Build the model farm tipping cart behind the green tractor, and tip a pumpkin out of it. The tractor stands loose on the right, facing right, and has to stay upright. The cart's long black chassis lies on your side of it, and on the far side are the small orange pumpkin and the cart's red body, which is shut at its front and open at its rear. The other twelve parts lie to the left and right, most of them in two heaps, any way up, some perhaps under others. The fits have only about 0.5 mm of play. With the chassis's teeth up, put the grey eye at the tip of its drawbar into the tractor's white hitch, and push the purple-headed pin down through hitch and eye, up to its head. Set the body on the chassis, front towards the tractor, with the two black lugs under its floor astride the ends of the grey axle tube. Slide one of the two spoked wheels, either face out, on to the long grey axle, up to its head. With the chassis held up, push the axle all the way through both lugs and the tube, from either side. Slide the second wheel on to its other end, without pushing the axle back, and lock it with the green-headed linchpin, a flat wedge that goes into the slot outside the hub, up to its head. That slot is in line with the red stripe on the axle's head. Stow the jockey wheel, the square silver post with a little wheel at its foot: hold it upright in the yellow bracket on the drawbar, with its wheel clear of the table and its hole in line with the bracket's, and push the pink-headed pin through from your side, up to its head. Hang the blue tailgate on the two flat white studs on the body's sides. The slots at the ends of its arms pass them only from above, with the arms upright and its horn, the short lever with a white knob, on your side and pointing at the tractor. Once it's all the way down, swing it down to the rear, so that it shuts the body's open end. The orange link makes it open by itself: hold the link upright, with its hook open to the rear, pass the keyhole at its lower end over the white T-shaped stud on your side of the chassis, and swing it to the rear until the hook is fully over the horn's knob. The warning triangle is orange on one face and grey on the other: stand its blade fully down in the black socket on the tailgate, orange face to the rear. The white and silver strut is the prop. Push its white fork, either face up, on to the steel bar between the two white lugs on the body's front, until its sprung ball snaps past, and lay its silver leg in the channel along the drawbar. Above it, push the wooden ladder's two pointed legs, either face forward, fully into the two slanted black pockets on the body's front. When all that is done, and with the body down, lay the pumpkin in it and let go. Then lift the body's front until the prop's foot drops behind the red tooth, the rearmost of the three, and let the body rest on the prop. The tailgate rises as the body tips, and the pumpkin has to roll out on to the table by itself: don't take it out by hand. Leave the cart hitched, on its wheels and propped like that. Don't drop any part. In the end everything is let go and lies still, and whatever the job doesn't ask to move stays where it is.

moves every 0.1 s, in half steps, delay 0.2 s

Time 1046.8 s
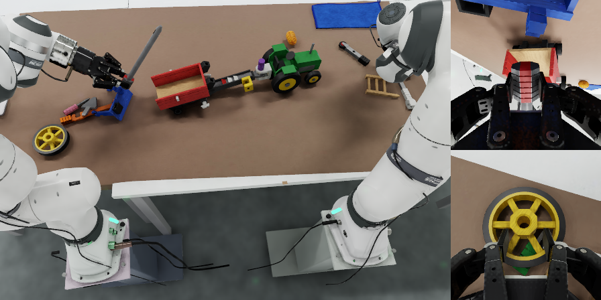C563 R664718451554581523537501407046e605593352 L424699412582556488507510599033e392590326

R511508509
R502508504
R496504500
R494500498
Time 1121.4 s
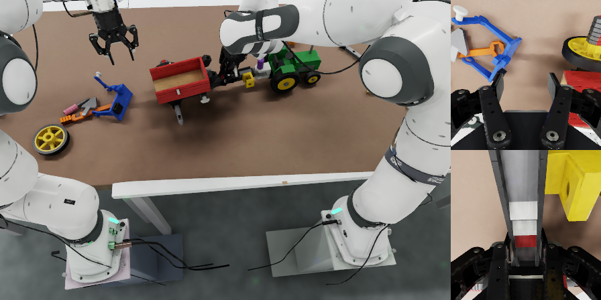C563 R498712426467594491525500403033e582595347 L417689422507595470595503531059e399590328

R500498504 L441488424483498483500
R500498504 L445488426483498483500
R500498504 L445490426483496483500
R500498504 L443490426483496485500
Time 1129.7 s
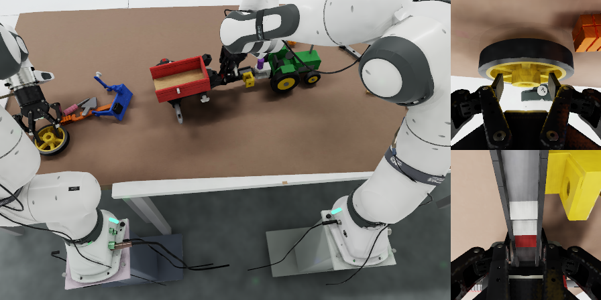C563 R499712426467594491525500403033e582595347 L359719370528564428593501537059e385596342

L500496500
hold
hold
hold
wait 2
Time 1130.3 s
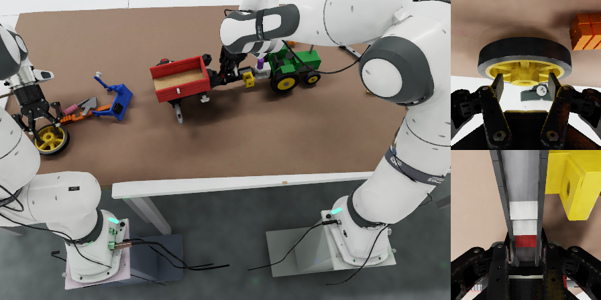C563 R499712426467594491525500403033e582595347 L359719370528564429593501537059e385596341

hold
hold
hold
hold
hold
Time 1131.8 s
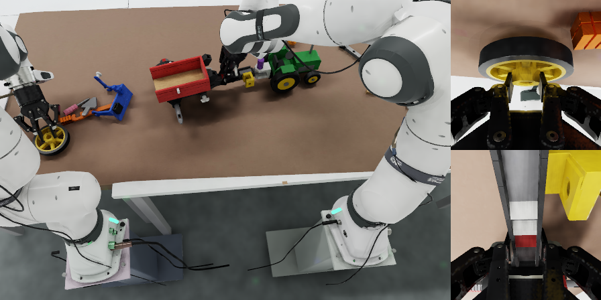C563 R498712426467594491525500403033e582595347 L359719370529564429593500538035e385596340

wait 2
L500490500
L500482500
L500460500
L502440500
L516422507502502504490
L529410514503504508490
L556406528509510517490
L580406537512512525490
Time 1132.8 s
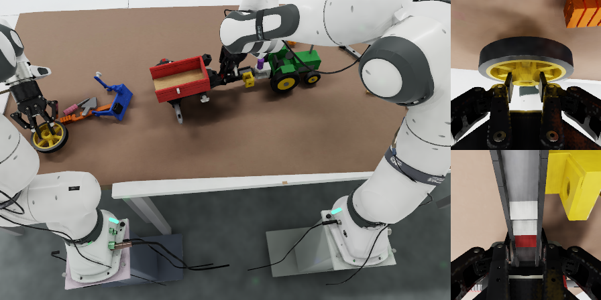C563 R498712426467594491525500403033e582595347 L361711371529565430593498538035e387593335

L597410542514516529490
L608414541516518531490
L602420535514516531490
L594426530514514531490
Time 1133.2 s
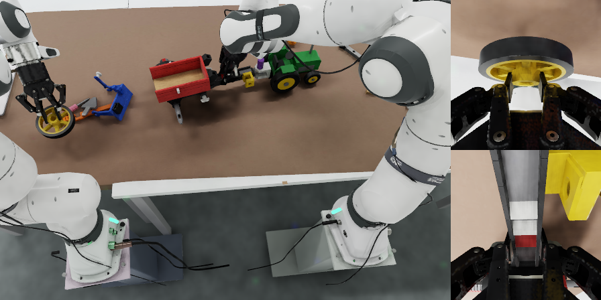C563 R498712426467594491525500403033e582595347 L373699377520572434594504533035e390590325

L575438525512512527490
L559448522511510523490
L541460517507506520490
L527466516505504518490
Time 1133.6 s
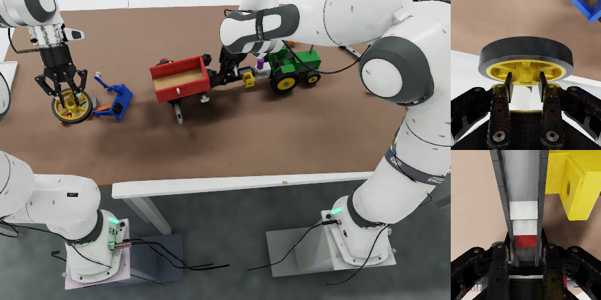C563 R498712426467594491525500403033e582595347 L389689383506580440596512526035e394587316

L517470515503504516490
L513472517501504514490
L509474517501504514490
L505476514499502514490
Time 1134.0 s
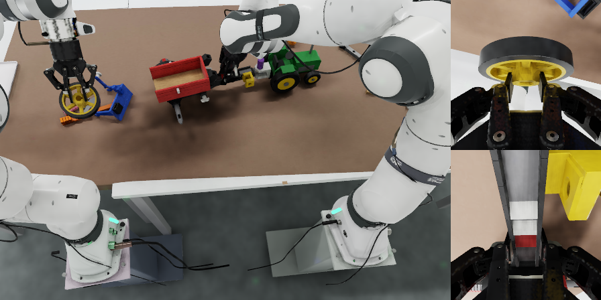C563 R498712426467594491525500403033e582595347 L395685384501582443596515524035e396587312

L499480512499502512490
L495482508497502510490
L491484507497502510490
L490484505497502510490
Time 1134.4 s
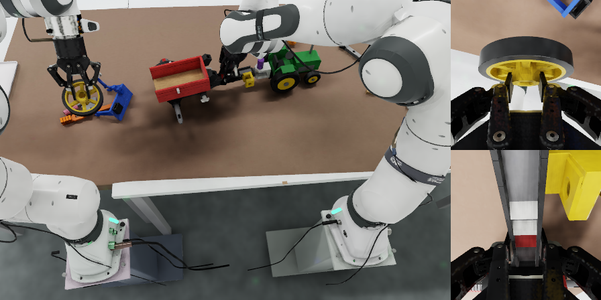C563 R498712426467594491525500403033e582595347 L397684386499583444596517524035e396587312

L490484507497502510490
L490484507497502510490
L491488507497500508490
L496492506498500506490
L496500506
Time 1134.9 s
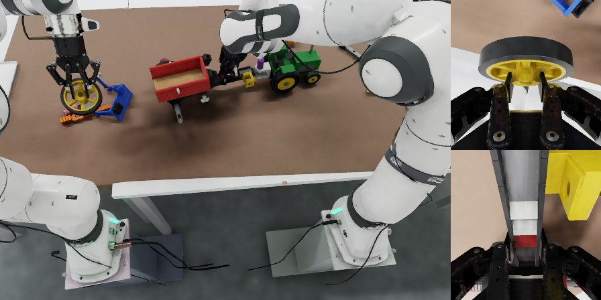C563 R498712426467594492525500403033e582595347 L396683386497583444595519523035e396587312

L496504504
L498506504
L498506504
L500506504
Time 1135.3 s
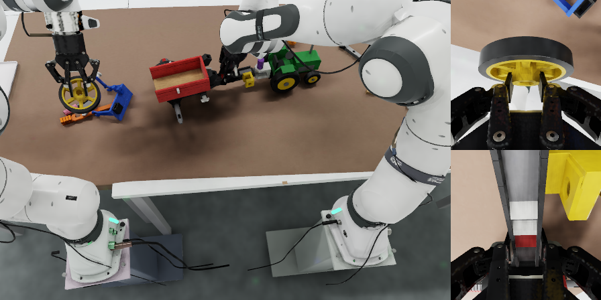C563 R498712426467594492525500403033e582595347 L396681386495583444595521523035e396587312

L502504504
L502502502
hold
hold
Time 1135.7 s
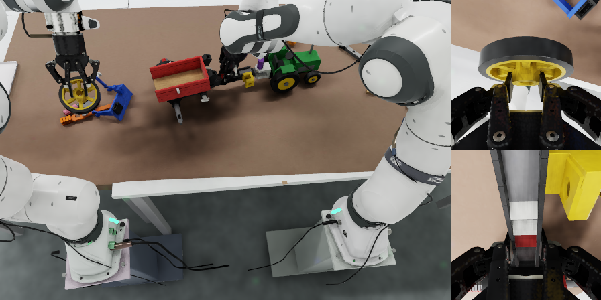C563 R498712426467594492525500403033e582595347 L396682386496582443595521523035e396587313

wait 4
L512502495506502500490
L523506491512502503490
L549514483524504508490
L574522475535506510490
L562520470532506508490
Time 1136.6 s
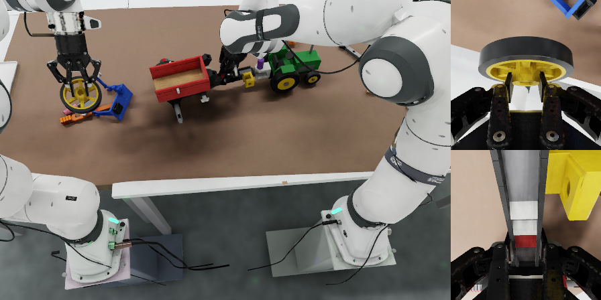C563 R498712426467594492525500403033e582595347 L397682387494583444595522522035e396587313

L567520458536506508490
L567522456540506509490
L557524462538504506490
L565528458542504509490
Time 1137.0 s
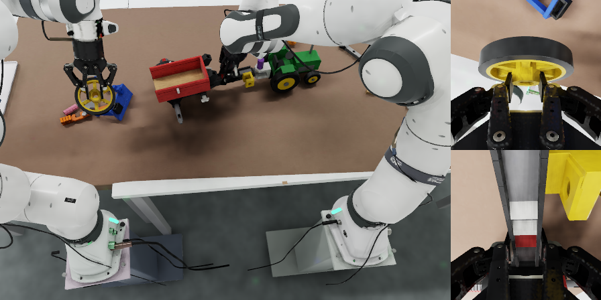C563 R498712426467594492525500403033e582595347 L409685386487589457595524521035e397587303

L571530458544504509490
L560528464540504507490
L565528462542504507490
L569528462544504507490
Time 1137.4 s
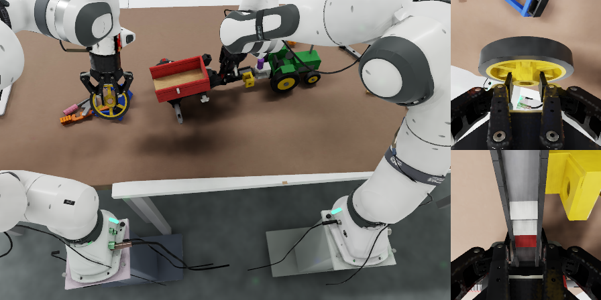C563 R498712426467594492525500403033e582595347 L420688382481594473594525522035e397588292

L556526468538504504490
L562526464540504507490
L564526464542504507490
L554524471538504504490
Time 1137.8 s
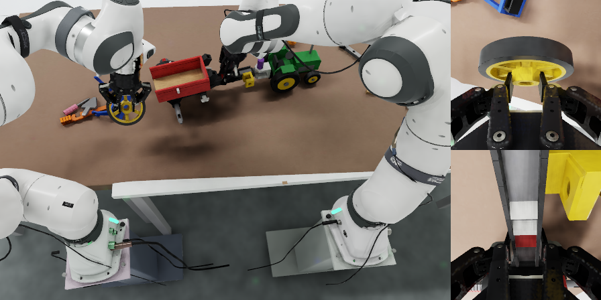C563 R498712426467594492525500403033e582595347 L430690379476596488594526522035e396590283

L558526470542504507490
L558526472544504507490
L548522477540504507490e492524443
L550522477542506507490e495522450
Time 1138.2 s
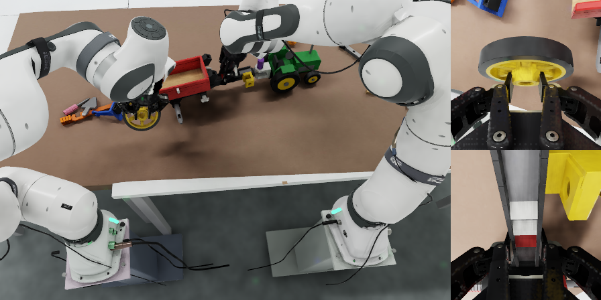C563 R498712426467594492525500403033e582595347 L443693374472596507594526524035e396592276

L551522479544506509490
L543520487540504507490
L547522485542506509490
L553522487544506509490
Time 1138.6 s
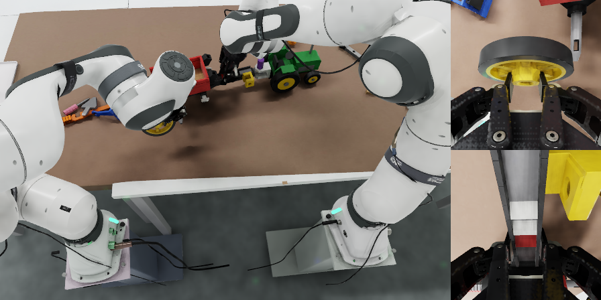C563 R498712426467594492525500403033e582595347 L454696370468592524593526525035e397593273

L545520491538506506490
L549530491538506508490
L554536498538506508490
L546554505532504506490
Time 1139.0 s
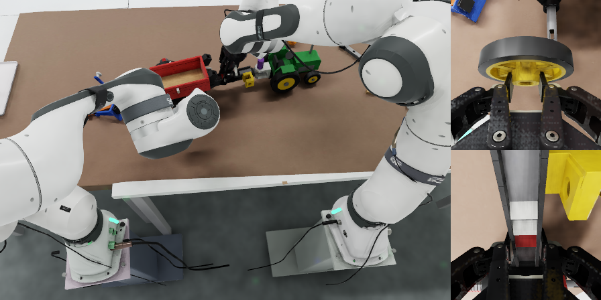C563 R498712426467594492525500403033e582595347 L464698365466584542593525526035e401595270

L538566506522502505490
L523558510510500503490
L509556517
L503550520
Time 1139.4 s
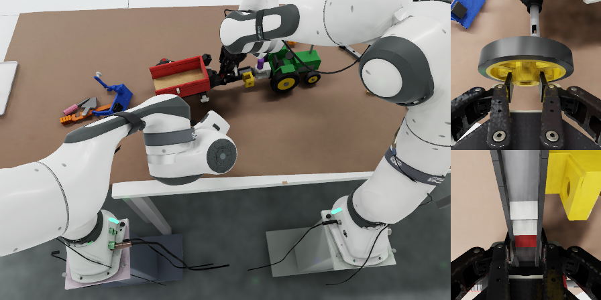C563 R498712426467594492525500403033e582595347 L469704364464576555593524527035e406596268

L499546522
L494540524
L494532526
L492524526
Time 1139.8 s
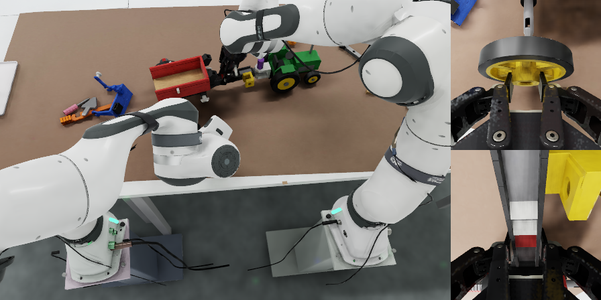C563 R498712426467594492525500403033e582595347 L471709365464575555593525527035e411595272

L492520526
L490516525
L493514522
L493514520
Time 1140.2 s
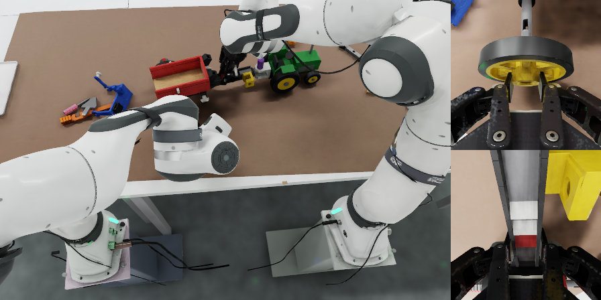C563 R498712426467594492525500403033e582595347 L470711368464576555593525527035e413594274

L493514520
L493516518
L493516514
L493516512
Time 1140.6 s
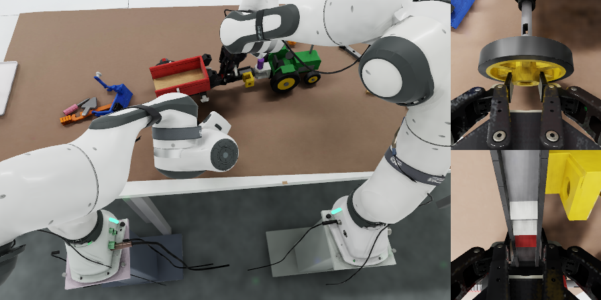C563 R498712426467594492525500403033e582595347 L470711370464575555593524528035e414594274

L493516510
L495514510
L495514510
L493514508
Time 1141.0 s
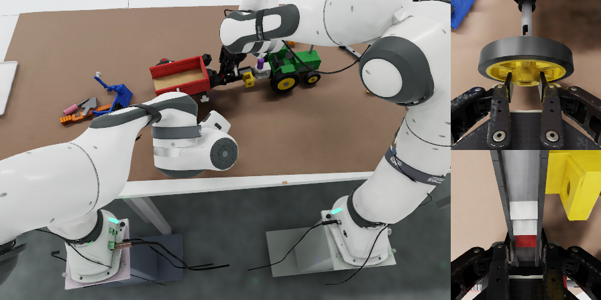C563 R498712426467594492525500403033e582595347 L470711370464575555593524528035e414594275

L494512504
L494510502
L496506500
L496502498
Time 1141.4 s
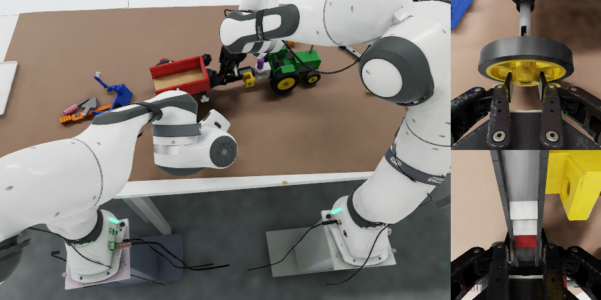C563 R498712426467594492525500403033e582595347 L469712371464576554593524528035e415594276

hold
hold
hold
L498496500
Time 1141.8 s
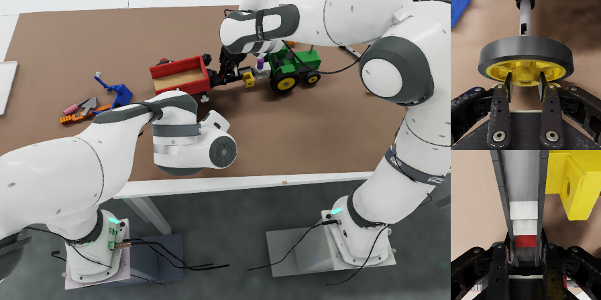C563 R498712426467594492525500403033e582595347 L469713371464576554593524527035e415594277

L498496500
L500496500
L500496500
L500496500
L500496500
L500496500
L498496500
L498496500
L498496502
L498496502
L496496504
L496496504
L496496504
L498496502502500500490
L498496502
L498496500502500498490
hold
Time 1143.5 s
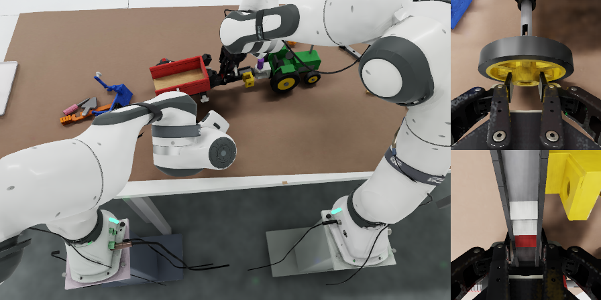C563 R498712426467594492525500403033e582595347 L469713371464575555593524528035e415594276

L500498500502500498490
hold
hold
hold
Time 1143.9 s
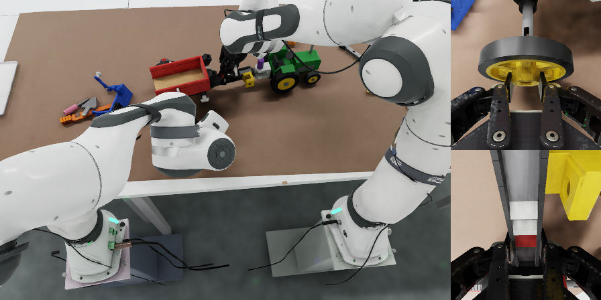C563 R498712426467594492525500403033e582595347 L468712372464575556593523528035e415594275

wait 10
L500504498
L500504498
L500504498
L500506498
L502504498498500500490
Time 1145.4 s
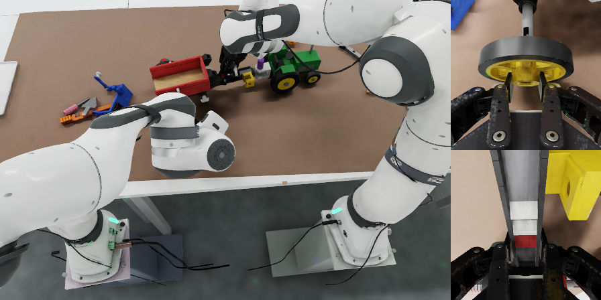C563 R498712426467594492525500403033e582595347 L469712371465575556593523528035e415595274

L502504498
L502504500
L502504500
hold
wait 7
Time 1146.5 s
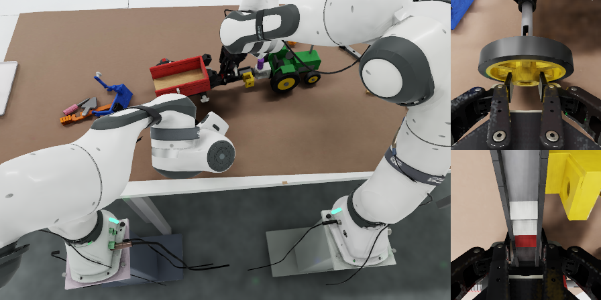C563 R498712426467594492525500403033e582595347 L469713371465575556593523528035e415595274

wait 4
L502502500
hold
L502502504
L500500506
L499500508
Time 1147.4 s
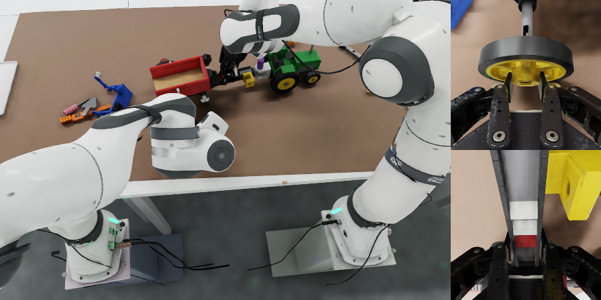C563 R498712426467594492525500403033e582595347 L469713371465575556593523528035e415595275

L499498510498502502490
L499498512
L499496516
L499496520
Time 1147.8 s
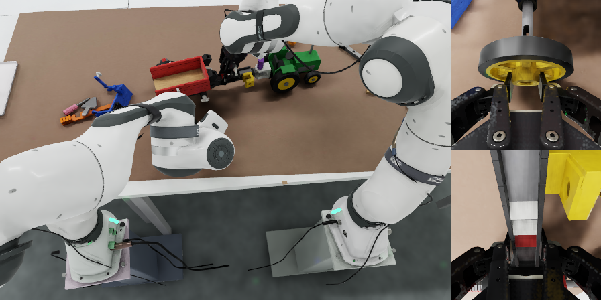C563 R498712426467594492525500403033e582595347 L468713372465576555593523529035e415594275

L498494524
L498494526
L498494528
L498494528500506504490
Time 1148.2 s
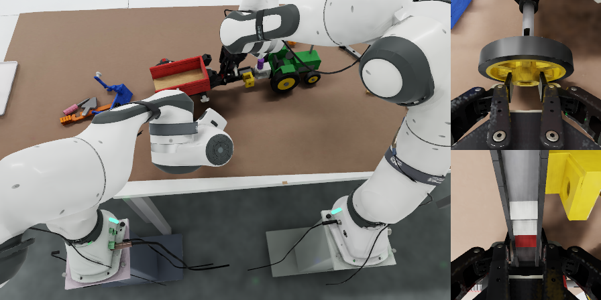C563 R498712426467594492525500403033e582595347 L468714374465576554593522529035e416594276

L498492530502506504490
L496492530502506506490
L494494532502506506490
L492494532502506506490
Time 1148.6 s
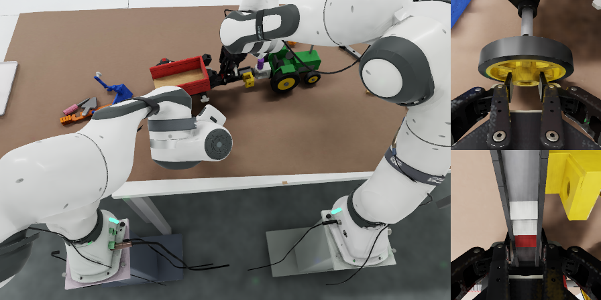C563 R498712426467594492525500403033e582595347 L467714376465577554593522530035e417594277

L492496532502506506490
L492496530502506506490
L494496524502506506490
L495496520502506506490
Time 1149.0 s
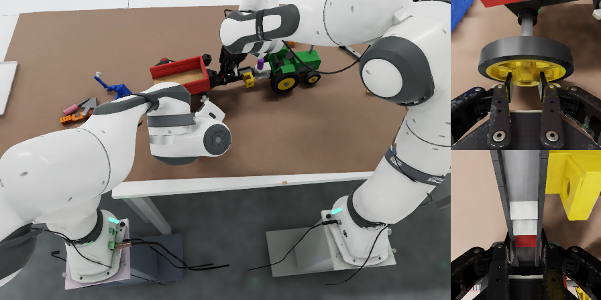C563 R498712426467594492525500403033e582595347 L466713379465577554593522530035e418594278

L497496516502506506490
L497496514502508506490
L497494514502508506490
L497494512502508506490
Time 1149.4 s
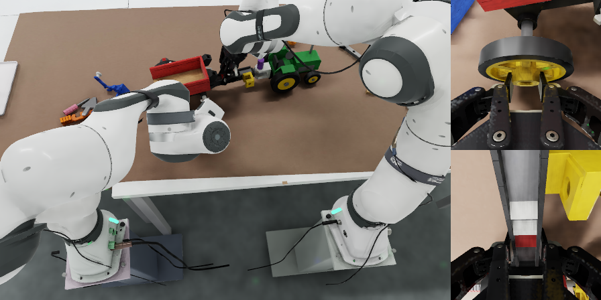C563 R498712426467594492525500403033e582595347 L466713380465577554593521530035e419594279

L499496510500506504490
L499496508
L502496506
L502496504
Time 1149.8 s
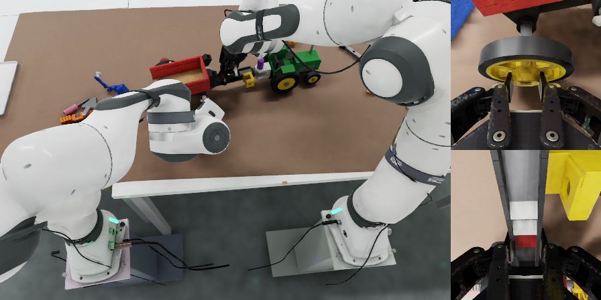C563 R498712426467594492525500403033e582595347 L466713381464575555593524527035e419594280

L502496502
L502496500
hold
hold
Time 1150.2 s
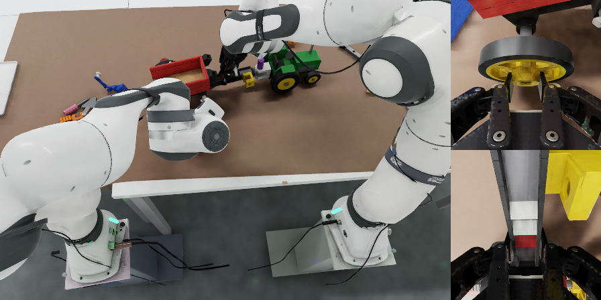C563 R498712426467594492525500403033e582595347 L466713382465576555593524527035e419593281

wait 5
L502500498502500500514
L500500498502500500506
L500500498502500500506
hold
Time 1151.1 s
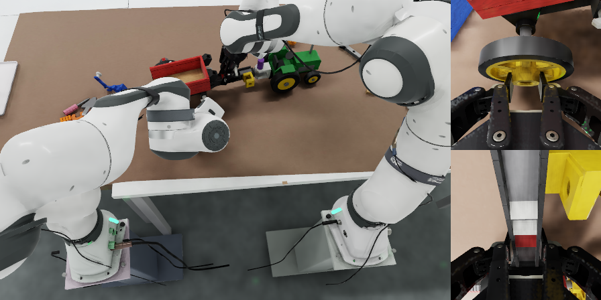C563 R499712426467594491525500403033e582595347 L466713382465576555593524527038e418593281

L496502500
L494502500
L494502502
L494502502
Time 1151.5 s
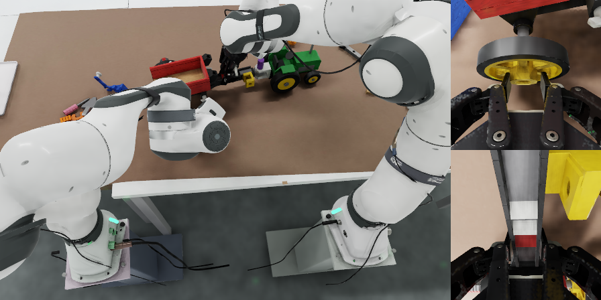C563 R499712426467594491525500403033e582595347 L467713382465576555594523526041e418593281

L494502502
L494502500
L494502500
L492502501
L492502505
L491500509
L493500514
L495500518
L497500520
L499500520
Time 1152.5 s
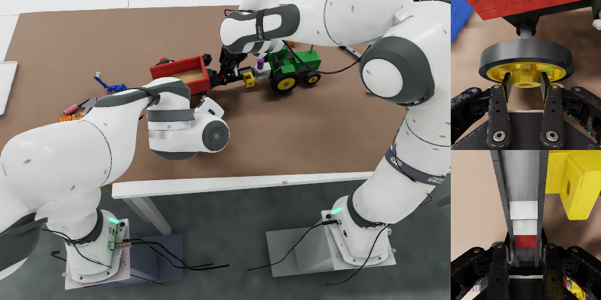C563 R499712426467594491525500403033e582595347 L465713383464575555593524527041e419593281

L501500520
L501500522
L503500522
L503500522
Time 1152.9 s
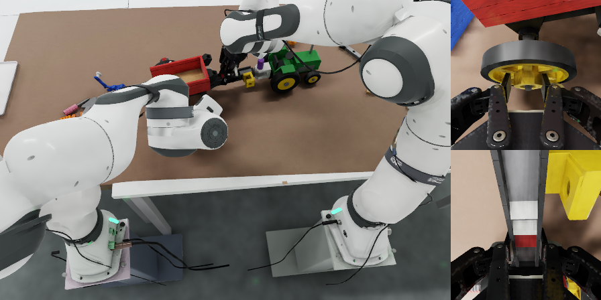C563 R499712426467594491525500403033e582595347 L464713385464575556593524528041e420594281

L503500522
L501500522
L500500524
L501502522
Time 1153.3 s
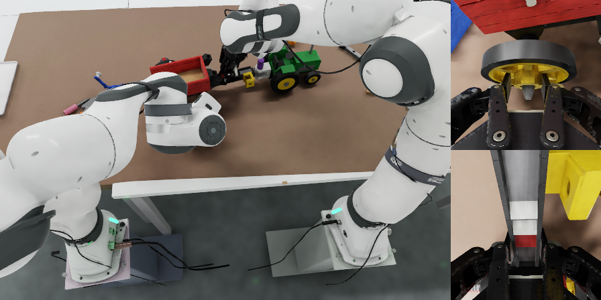C563 R499712426467594491525500403033e582595347 L463713388464574557593524528041e421594282

L503502522
L503502520
L505502516
L505502512494500498500
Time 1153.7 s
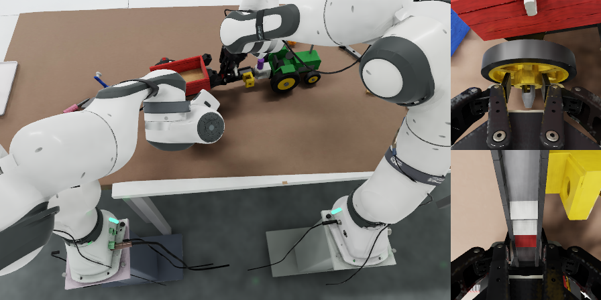C563 R499712426467594492525500403033e582595347 L462713390464574557593524528041e422594283

L507502509494500498500
L508502507494500498500
L508502507494500498500
L508502507494500498500
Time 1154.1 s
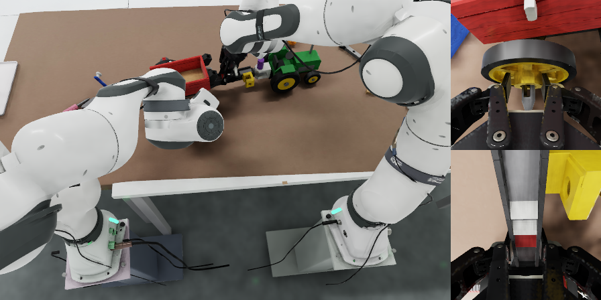C563 R498712426467594492525500403033e582595347 L462713391464574557593524528041e422594284

L508502507494500498500
L508502505
L506500502
L504498500
hold
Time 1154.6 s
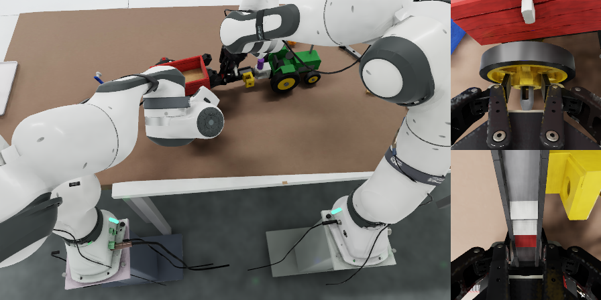C563 R498712426467594492525500403033e582595347 L462713392465575556593523528041e422593285

L500496498
L500496498
L500496498
L500496498
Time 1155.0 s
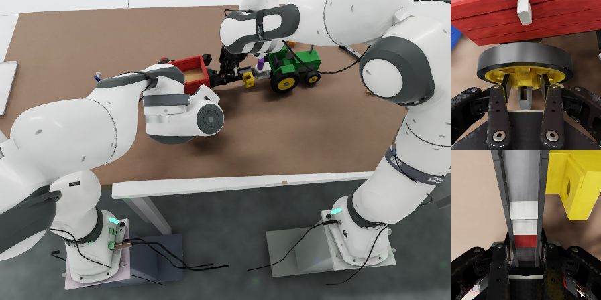C563 R498712426467594492525500403033e582595347 L463713392465576554593523527041e421592287

L500496498
L500496498
hold
hold
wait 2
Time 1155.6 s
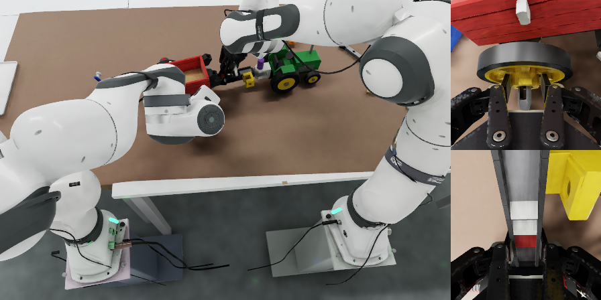C563 R498712426467594492525500403033e582595347 L463713392465576555593523527041e421592287

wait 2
L498498498
L498498494
L501492488502500500511
L503486484502500500511
R500502500 L505472480502500500511
R500504500 L506462476
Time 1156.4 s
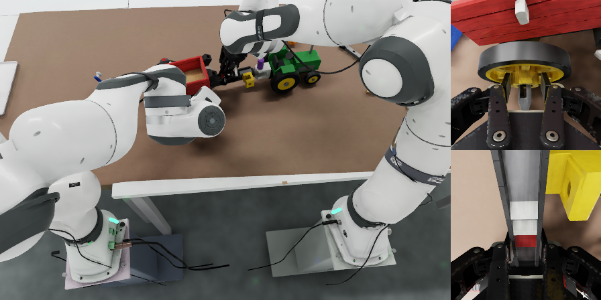C563 R499712426467594491525500403033e582595347 L464713391465576555593524526046e421592286

R500506502500500502490 L508452476
R500510502 L507448478
R500510502 L505456482
R500512502500500504490 L503464484
